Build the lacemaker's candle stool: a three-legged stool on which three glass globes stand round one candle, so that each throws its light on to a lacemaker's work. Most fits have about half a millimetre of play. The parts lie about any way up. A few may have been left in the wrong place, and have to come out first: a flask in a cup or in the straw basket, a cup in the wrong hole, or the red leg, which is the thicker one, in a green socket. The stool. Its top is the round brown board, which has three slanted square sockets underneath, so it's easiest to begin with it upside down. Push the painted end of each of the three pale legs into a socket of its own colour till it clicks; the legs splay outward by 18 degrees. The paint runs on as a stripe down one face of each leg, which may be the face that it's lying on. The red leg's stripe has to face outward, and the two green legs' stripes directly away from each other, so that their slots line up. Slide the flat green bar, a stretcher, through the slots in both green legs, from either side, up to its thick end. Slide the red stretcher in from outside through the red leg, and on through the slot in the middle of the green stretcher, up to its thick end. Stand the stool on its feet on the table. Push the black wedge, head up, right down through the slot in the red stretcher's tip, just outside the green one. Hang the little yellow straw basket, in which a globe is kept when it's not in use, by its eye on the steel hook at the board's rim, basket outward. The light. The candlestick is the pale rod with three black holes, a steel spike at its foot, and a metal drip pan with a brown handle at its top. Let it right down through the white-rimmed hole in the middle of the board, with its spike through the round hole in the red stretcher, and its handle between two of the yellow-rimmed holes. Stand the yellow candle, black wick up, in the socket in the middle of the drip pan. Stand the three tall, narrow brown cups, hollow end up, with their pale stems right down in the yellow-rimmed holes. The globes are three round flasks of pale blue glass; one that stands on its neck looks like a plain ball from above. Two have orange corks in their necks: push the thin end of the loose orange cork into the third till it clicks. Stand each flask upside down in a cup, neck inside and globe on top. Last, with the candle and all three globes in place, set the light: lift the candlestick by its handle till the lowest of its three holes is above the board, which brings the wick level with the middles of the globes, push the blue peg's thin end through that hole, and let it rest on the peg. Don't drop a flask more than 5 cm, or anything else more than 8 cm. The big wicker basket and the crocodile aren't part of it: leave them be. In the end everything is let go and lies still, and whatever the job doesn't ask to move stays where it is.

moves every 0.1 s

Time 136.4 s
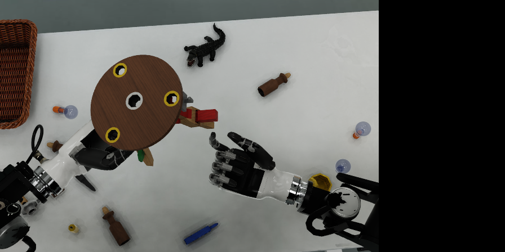C568 R511674316467435568430565528029e598650259 L473663310591458497513520597012e387642238

R552527520518501476500 L504524497498499506491
R552527520518501476500 L507541494495498510491
R550526520517501477500 L509552493494496513491
R538520516513501483500 L511557491494496513491
R528514512509502488500e502501496 L512558492494496513491
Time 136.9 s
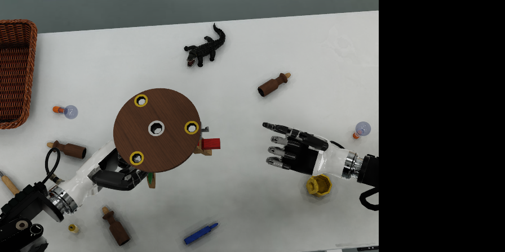C568 R534686325443435549457575550029e602644260 L477687306597478505502530595012e390647238

R513507505504501494500e502503494 L511554493495496512491
R504503501 L510548494495497510491
R500502499 L507533496497498505491
L504521498499499502491
L502510500
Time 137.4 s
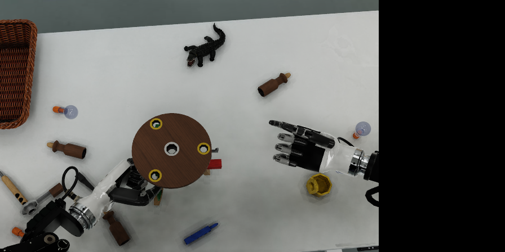C568 R536687325441435549460576552029e602645259 L480706304599490509495535593012e396654238

L501503501
hold
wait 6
L501502501502501499491
L502503502503502499491
L502502501
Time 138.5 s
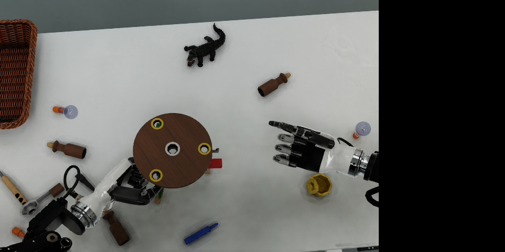C568 R536687325441436549460576551029e602645259 L481707305599490508496533594012e397655239

L502502499
L501503499501501499491
L501504499
L501505498
L501505498
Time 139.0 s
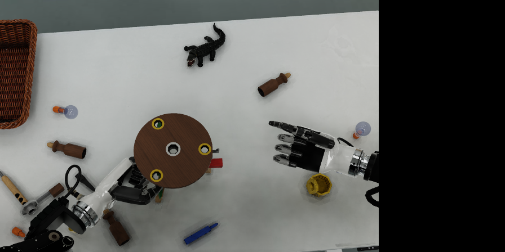C568 R536687325441436549460576551029e602645259 L481708305599489507496532595012e398656239

L501505498
L501504498
L502504498
L501504498
L501504498
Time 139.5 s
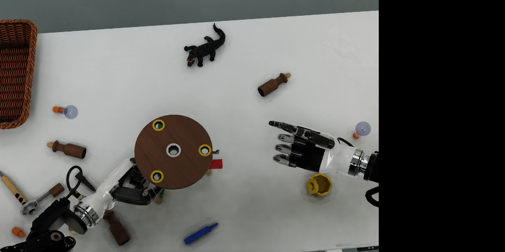C568 R536687325441436549460576551029e602645259 L481710305599489507496532595012e399657239

L501503498
L501502498
L500502497
L500502497
L500502498
L500502498
L500502498
L500502498
L500502498
L500502498
L500502498
L500501498
L500501498
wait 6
L499501500500501500514
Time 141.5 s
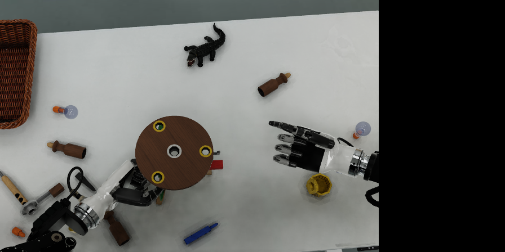C568 R536687325441436549460576551030e602645259 L481710305599488507497532595012e400657239

L499501500500501500510
L499501500500500500519
L499497503501499499515
L498496503502499499508
L497495503
